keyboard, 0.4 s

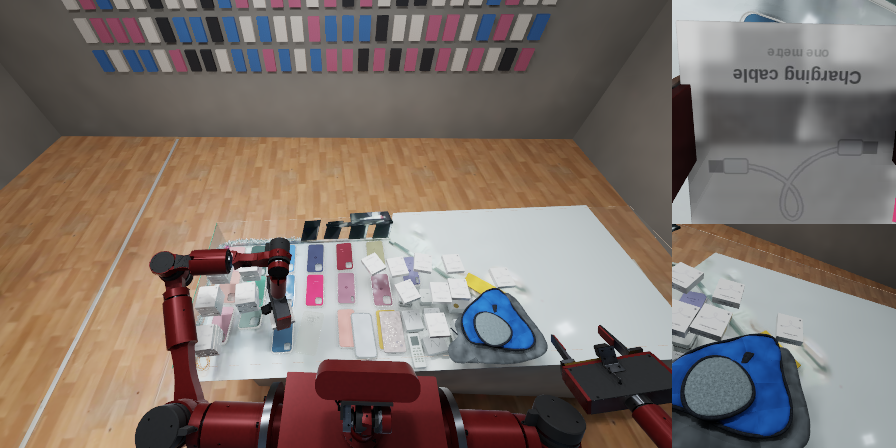R 537 678 229, 3 41 91, 95 -30 10, 92. L -217 976 410, -16 99 -5, -35 -1 94, 61. Camera 1017, -1 76 65, 100 2 0

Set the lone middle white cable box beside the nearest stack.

R> x1 L> a72 f6 s44 k1 q22 j1 x12
